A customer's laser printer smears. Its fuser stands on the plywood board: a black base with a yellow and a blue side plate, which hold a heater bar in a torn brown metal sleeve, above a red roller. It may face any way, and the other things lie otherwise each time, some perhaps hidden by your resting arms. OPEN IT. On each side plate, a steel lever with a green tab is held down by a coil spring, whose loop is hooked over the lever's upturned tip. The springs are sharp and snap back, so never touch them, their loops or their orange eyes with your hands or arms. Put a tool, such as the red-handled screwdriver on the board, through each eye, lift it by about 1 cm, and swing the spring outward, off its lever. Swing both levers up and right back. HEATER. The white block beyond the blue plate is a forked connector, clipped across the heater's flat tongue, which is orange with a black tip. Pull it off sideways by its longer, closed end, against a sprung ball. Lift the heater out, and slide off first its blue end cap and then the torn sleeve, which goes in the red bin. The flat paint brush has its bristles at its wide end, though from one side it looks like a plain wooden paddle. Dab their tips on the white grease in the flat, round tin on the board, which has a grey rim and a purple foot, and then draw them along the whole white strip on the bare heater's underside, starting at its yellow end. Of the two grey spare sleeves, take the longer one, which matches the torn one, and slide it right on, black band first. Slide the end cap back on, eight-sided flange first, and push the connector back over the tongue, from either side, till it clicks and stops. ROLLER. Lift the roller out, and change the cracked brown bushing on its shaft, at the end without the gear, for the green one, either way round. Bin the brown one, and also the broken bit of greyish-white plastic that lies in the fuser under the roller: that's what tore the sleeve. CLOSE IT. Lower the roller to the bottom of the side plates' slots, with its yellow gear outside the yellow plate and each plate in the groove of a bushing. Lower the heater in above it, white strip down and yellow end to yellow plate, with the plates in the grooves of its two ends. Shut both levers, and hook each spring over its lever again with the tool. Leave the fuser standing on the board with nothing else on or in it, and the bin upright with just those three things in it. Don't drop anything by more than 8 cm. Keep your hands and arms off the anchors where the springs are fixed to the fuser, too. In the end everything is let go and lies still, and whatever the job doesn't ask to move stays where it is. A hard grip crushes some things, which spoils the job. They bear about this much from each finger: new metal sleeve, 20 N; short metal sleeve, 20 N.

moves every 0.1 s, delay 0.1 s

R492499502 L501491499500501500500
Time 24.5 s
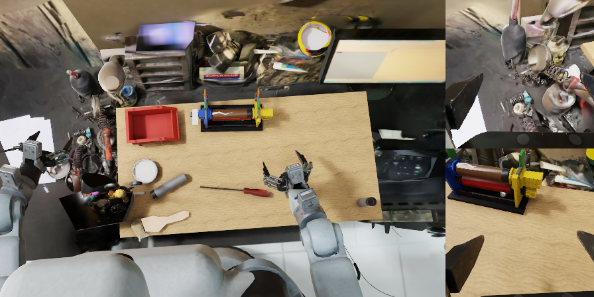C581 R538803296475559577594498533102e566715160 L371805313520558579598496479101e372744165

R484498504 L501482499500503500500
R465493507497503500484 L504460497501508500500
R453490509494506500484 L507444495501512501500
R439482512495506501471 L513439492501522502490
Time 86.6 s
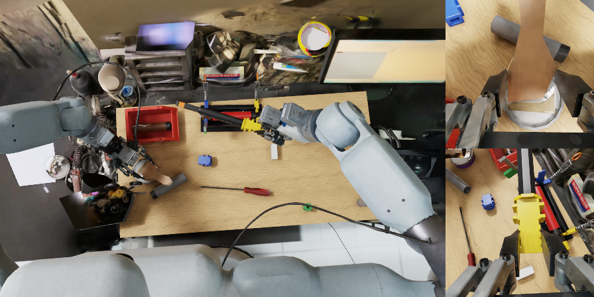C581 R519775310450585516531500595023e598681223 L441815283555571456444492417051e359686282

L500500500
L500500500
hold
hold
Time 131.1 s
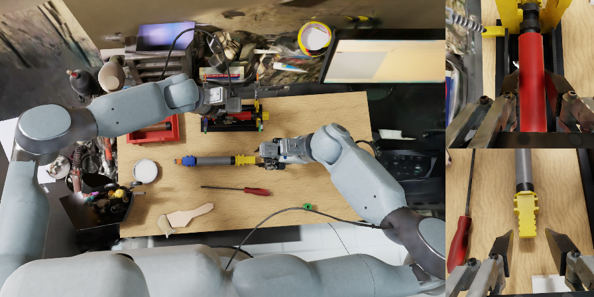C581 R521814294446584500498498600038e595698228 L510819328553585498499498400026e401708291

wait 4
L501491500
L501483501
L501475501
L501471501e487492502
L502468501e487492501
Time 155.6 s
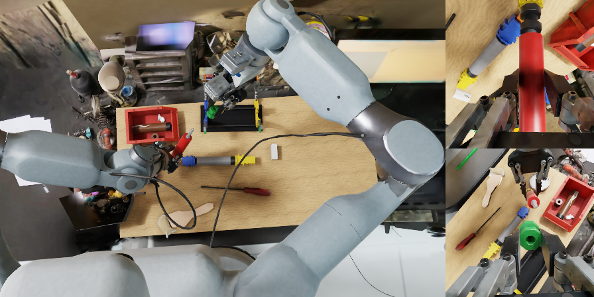C581 R486753315459583462431499572022e576678275 L465796296526592529430497572026e365684286

R484521495
R491519492
R494512492e497492503
R497505496e498489502
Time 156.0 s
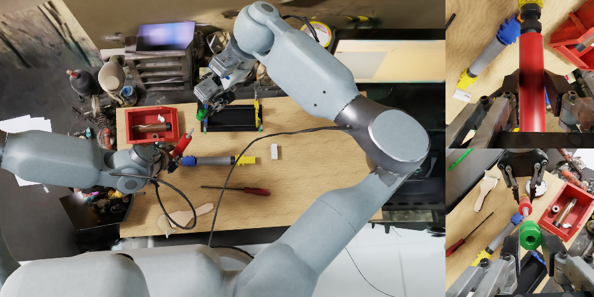C581 R481760313458582461431499572022e572678278 L465796296526592529430497572026e365684286

hold
hold
hold
hold
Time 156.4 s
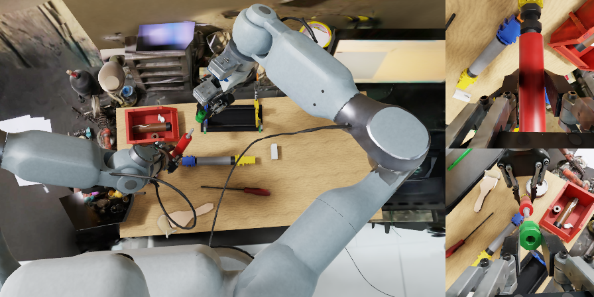C581 R481760313459582461430499572022e572676279 L465796296526592529430497572026e365684286

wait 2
R497504497501500501490
R494509494
R495513491501499499490
R495514490e498494502
R494512491e497493503
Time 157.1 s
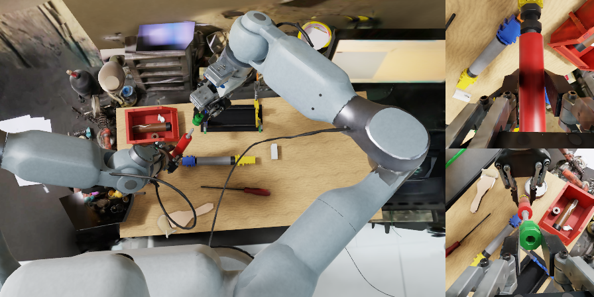C581 R478764310458583462430498572023e572677279 L465796296526592529430497572026e365684286

R496511493
R495511495
R495512494
R496512494
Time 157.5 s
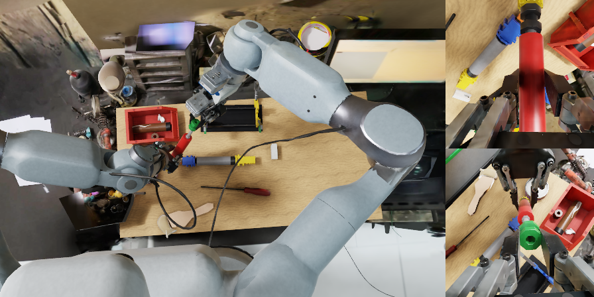C581 R476768308459583462430498571023e570676280 L465797296526592529430497572026e365684286

R495513494e497498503
R494513494e496498503
R494512494
R495510495
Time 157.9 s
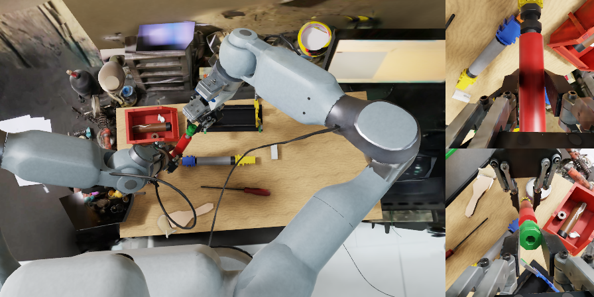C581 R474773306459583462430498571023e569676281 L464797296526592529430497572026e365684286

R496509495
R498505497
R499503498
hold
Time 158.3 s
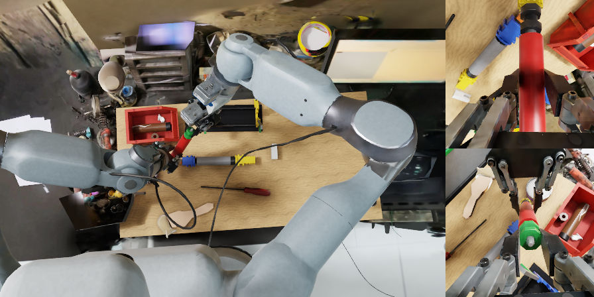C581 R473775305459583462430498571023e569677282 L464797296526592529430497572026e365684286

hold
R500501499500501500517
R500501499500501500517
R500501499500500500514
hold
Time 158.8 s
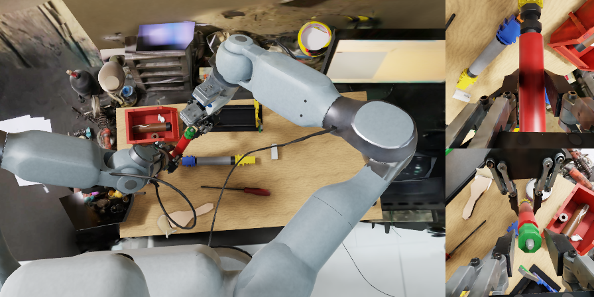C581 R472775304459583462430498572037e569677282 L465796296526592529430497572026e365684286

hold
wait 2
R504494504
R507487507
R513474514
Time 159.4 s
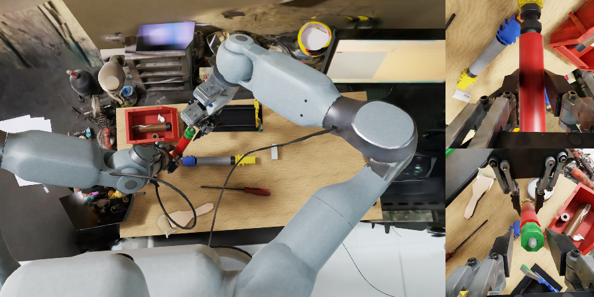C581 R474773305459583462430499571038e570676281 L465796296526592529430497572026e365684286

R516465518
R524460516502506499500
R531459511502511498500
R541473498502515498500 L506498504498499499490
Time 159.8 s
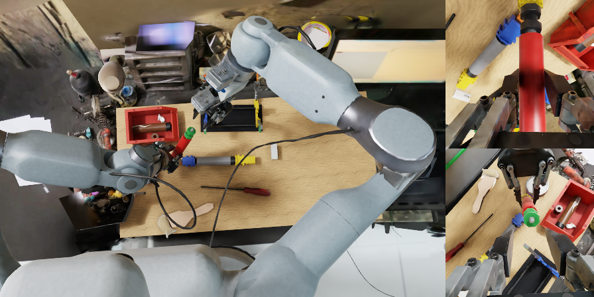C581 R484759310458584466436499577038e577672272 L465796296526592529430497572026e366684286

R546487489502519498500 L511495508495497499490
R551511480501520498505 L517486515488491496490
R550528478501519499505 L521478519481486493490
R545542476499517499500 L522473525478481493490
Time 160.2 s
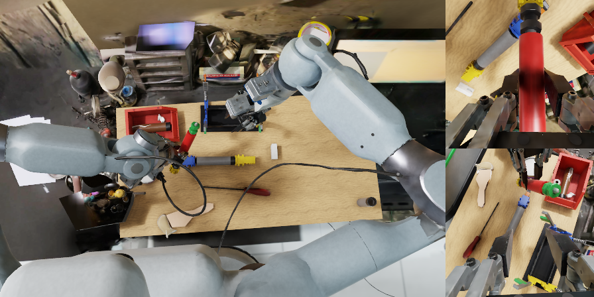C581 R503759307453586480458498591040e590671253 L470793297528595516424511565026e367683287

R539549477499515500500 L521474525476477493490
R533555479499515500500 L523475524476476493490
R530559480499515500500 L522477525477475494490
R522562483499514501500 L522481525478474496490
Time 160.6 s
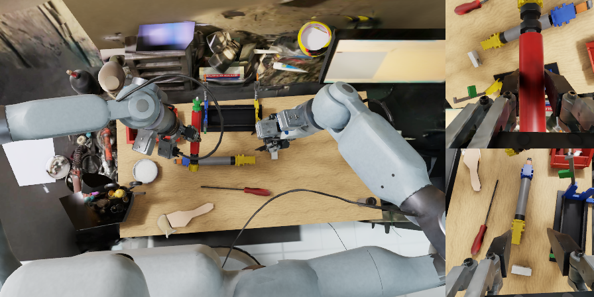C581 R519783298449586493482497598042e596676236 L481781305537592489410539521026e371682289

R518565485498514501500 L522484525478473497490
R509557488498510500500 L523488524479471497490
R502548491498506500500e496516515 L523491524480470498490e511522502
R496531496499503501500e496515512 L523497521481471499490e512526501
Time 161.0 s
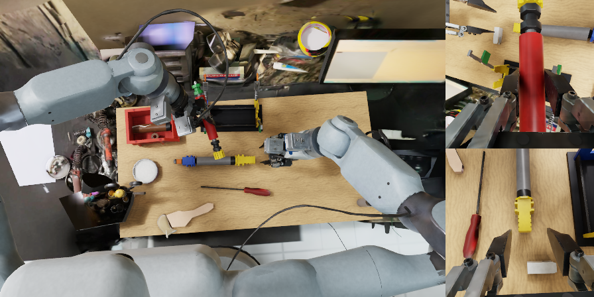C581 R523806294448585500497499600042e596679237 L490776313548585478414541470026e376685291

R496520499 L525500520481470499490
R497508503 L523506519482469501490
R499502502 L522510518483469502490
L521514515484468502490
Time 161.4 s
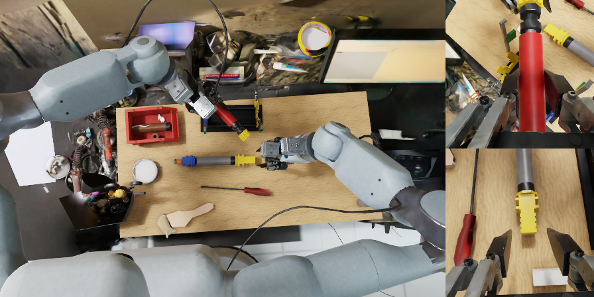C581 R522812294448585500498499600042e595682240 L500777321556580480438525426026e381695291

L519518514485468503490e509531495
L517524511487468505490e511535493
L518527509487468505490
L515534505490474505490
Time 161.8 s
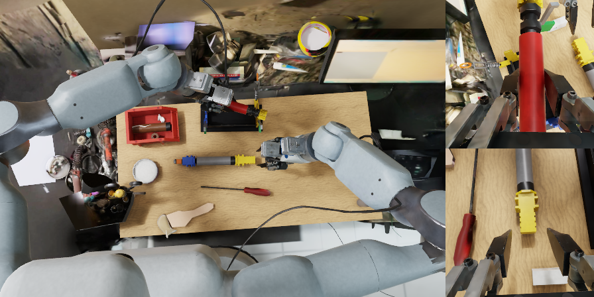C581 R522812294448585500498499600042e595682240 L507787327557582493480505402026e386706289

L511540505493479505490
L506538501495488502490
L503532499498496500490
L499522502e506502500
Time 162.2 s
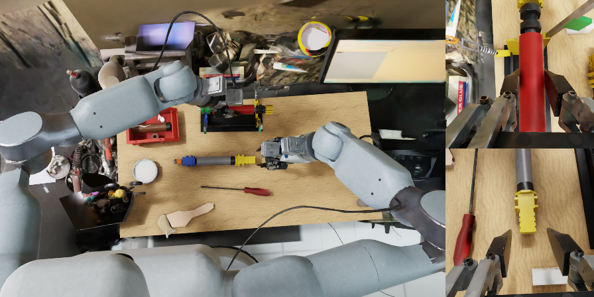C581 R522812294448585500498499600042e595682240 L510801328554584498500498400026e392715286

L500514500e504497502
L499506501
hold
hold
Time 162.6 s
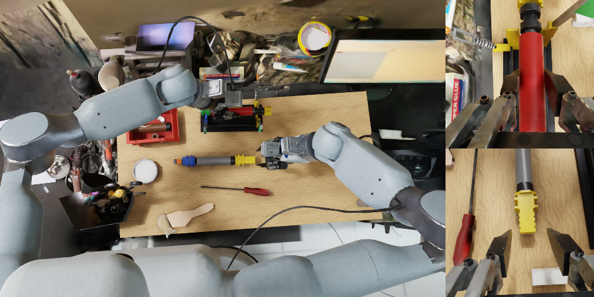C581 R522812294448585500498499600042e595683241 L510805328554584498500498400026e393716286

hold
R497505499 L501505500
R494510499 L500510500500500501490
R490517498 L500516499
R488523497 L500519498
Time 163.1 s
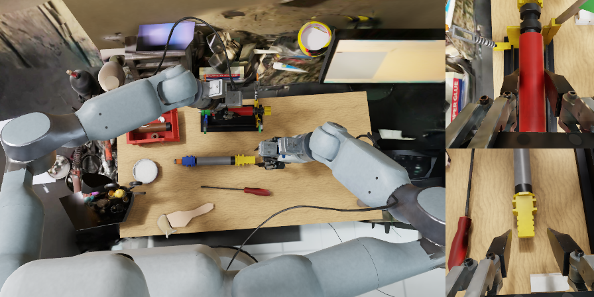C581 R519815295447585501499498600042e594684244 L510808328554584498500498400026e395717286

R489522496 L499520499
R491519496 L499520499
R495514497 L500517499
R497509497 L499517499e506502500
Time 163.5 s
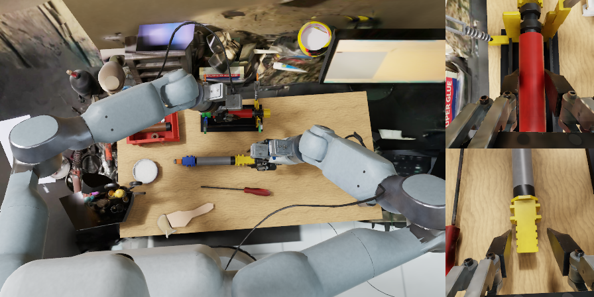C581 R515822294447585500498499600042e591688249 L510815328554584498500498400026e397719285

R500505498499500499460 L500514500e506501500
R501502498499500499460 L499511501
R502501498500500499471 L501505500
R501501498500500499478 L500503500
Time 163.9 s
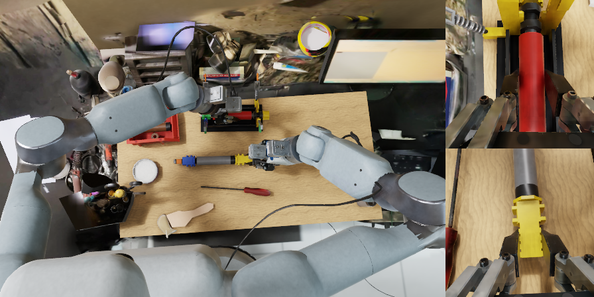C581 R514823294448585500498499600023e591689250 L510819328554584498500498400026e399720285

R501501498500500499478
R502501498500500500478
R502501498
R502501498
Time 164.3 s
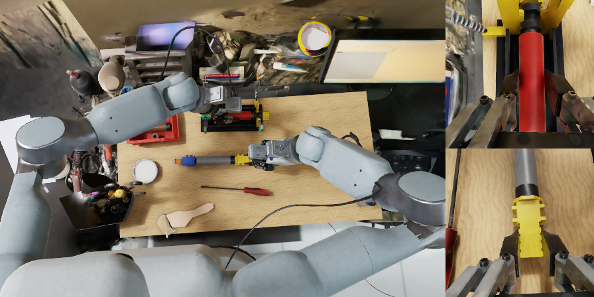C581 R514823294448585500498499600023e591689250 L510819328554584498500498400026e399720285

R502501498
R502501498
R501501498
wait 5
L500501500501501500516
L500500500501501500516
L500500500500500500514
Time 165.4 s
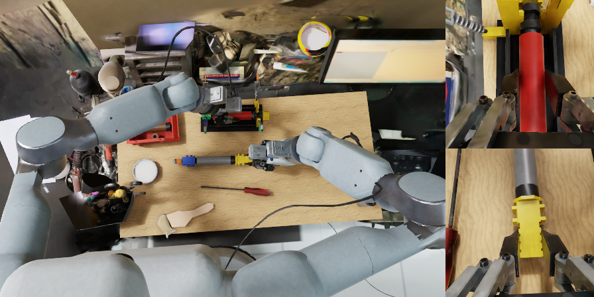C581 R514823294448585500499499600023e591689250 L510819328554584498499499400037e399720285

L499501499
hold
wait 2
L495493499
L490485499
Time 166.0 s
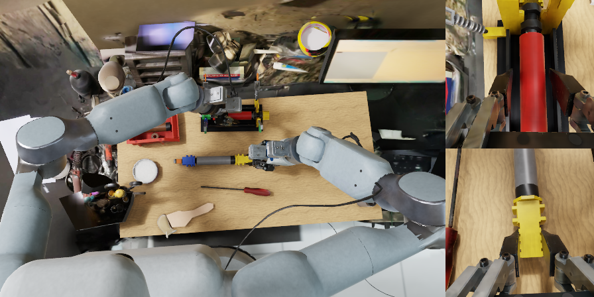C581 R514823294448585500499499600023e591688249 L509819328553584498499498400041e396719285

R501491499 L480469502
R501482499 L474456502500500498500
R499457502 L465447504501500494500
R498437504 L460444504501500491500
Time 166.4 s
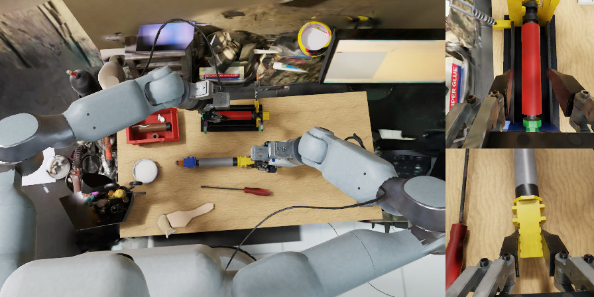C581 R517817291450586498499501600023e593685243 L498804329556583499500498400041e381713283

R497425507 L451450499501499489500
R497422506 L447456494501499487500
R499425514502499502490 L440474484500500485500
R502429522503499502490 L437486479501499484500
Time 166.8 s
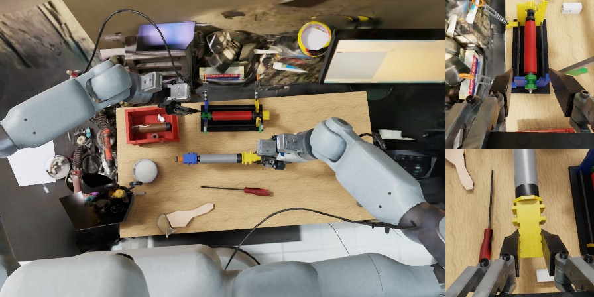C581 R519788292449586498499502600023e597677231 L475786329571570501501500400041e355707271

R508446544503499501490 L434497475500498485500
R513463560 L436496475499499485500e458505443
R517482571 L445497481500499487500e471505452
R518495573e489515545 L452499486500498489500
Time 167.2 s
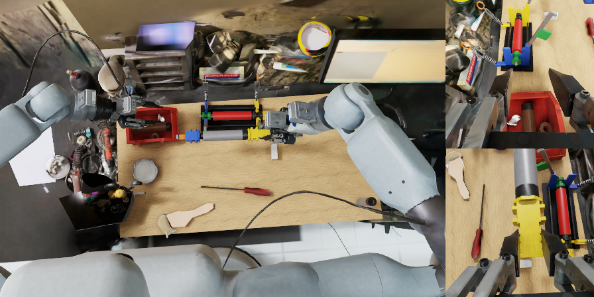C581 R522774308448586498497501600023e597677233 L451785320583555502503500400041e337707253

R515515556e488520538 L469499490500499493500
R511531539502502502490 L479501495500499497500
R507546517 L493498498
R503552506 L497500500
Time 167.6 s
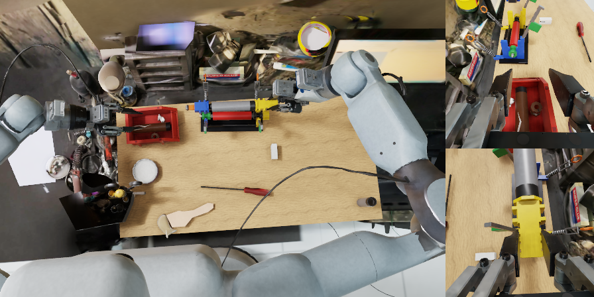C581 R528785329448585501498498600023e592684248 L439785317588547504504499400041e332707244

R500545499
R500534501
R500519503
R499511502e497510502
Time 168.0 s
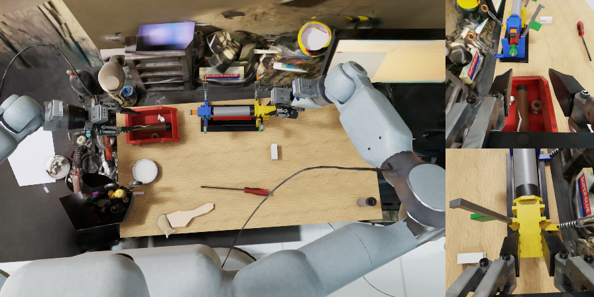C581 R529801327448585500498499600023e590689253 L439785317588547504504499400041e332707244

R498503504e499507500
R496498504
R497495505
R497496504
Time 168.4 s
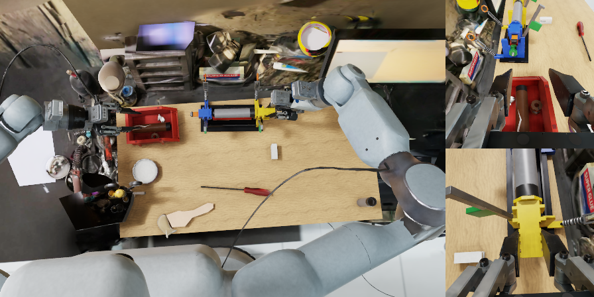C581 R529802327448586500498499600023e589691253 L439784317588547504504499400041e332707244

R497496504
R497496504
R497496504
R497496504
R498497503
R498498502
R499498501
R499498501
R499498501
R499498501
R499498501
hold
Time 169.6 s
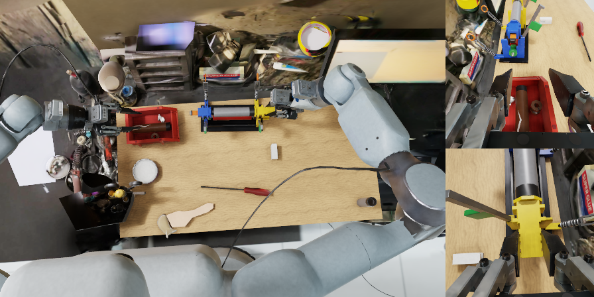C581 R528802328448585500498498600023e589691253 L439784317588547504504499400041e332707244

hold
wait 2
R500504502500501500490
R500507503
R501513502
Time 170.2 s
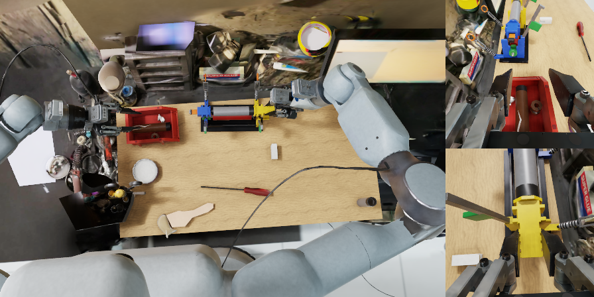C581 R528802329447585501499498600023e589691254 L439784317588547504504499400041e332707244

R501517500
R502519498
R502518498
R502516498
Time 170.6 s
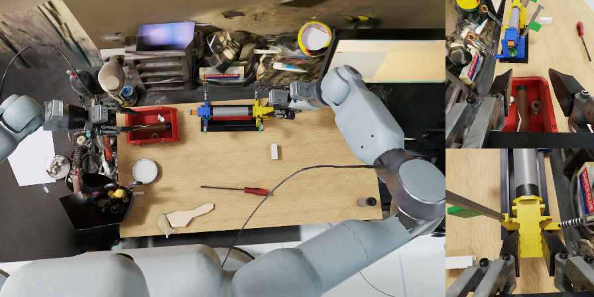C581 R528808329447585501499498600023e587693256 L439784317588547504504499400041e332707244

R502513499
R502508499
R502505499
R501503499
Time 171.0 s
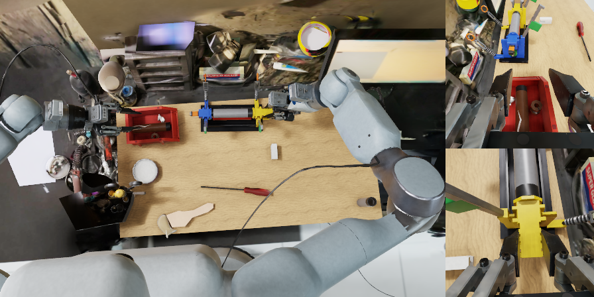C581 R528810329447585501499498600023e587695256 L439784317588547504504499400041e332707244

R501503499
R501503499
R501503499
R501503499
R501502500
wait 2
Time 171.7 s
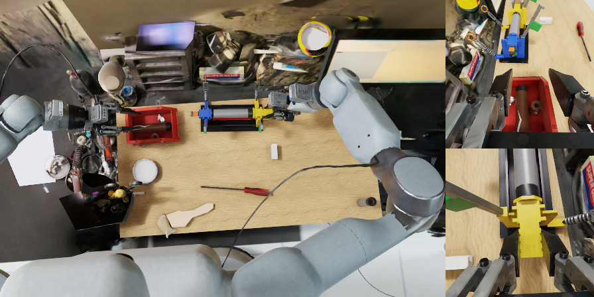C581 R528811329447585501499498600023e586695257 L439784317588547504504499400041e332707244

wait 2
R501501499
R501501499
R500501500500501499515
R500501500500501499515
R500500499500500500513
hold
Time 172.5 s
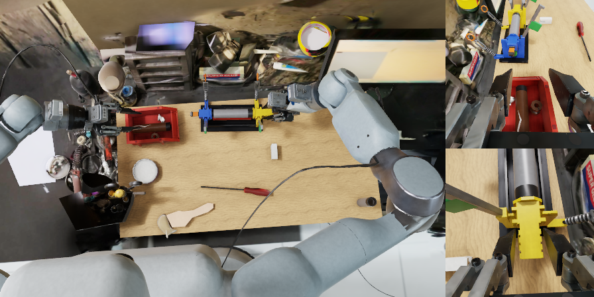C581 R528811329448585501499498600036e586695257 L439784317588547504504499400041e332707244

hold
R502501499
R502501499
R506494499
R510487499
R516474500
